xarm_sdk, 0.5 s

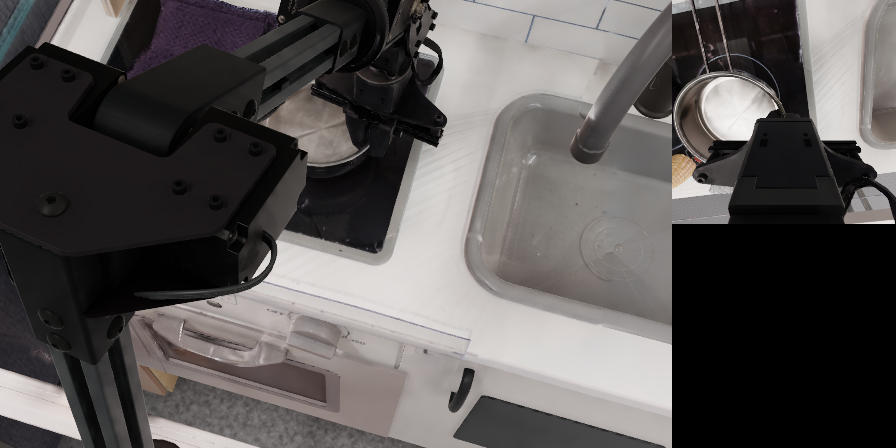R 313 -35 111, 0 0 -100, -15 -99 0, 7. Camera -1 -104 659, 39 12 -91, 30 -95 0
arm.set_servo_cartesian([312.7, -35.0, 110.8, -180.0, 0.1, -8.8])
arm.set_gripper_position(108)

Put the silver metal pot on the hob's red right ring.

arm.set_servo_cartesian([318.0, -32.3, 95.6, -180.1, 0.1, -8.6])
arm.set_gripper_position(0)
